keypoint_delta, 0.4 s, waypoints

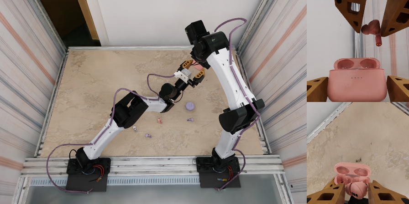R 220 629 569, 29 79 54, 73 18 -66, 23. L 205 697 581, 63 -51 58, 68 0 -73, 60. Camera 939, 0 87 49, 100 0 0

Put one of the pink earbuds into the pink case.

R501508500505501497498499503 L502498496472497527527496467
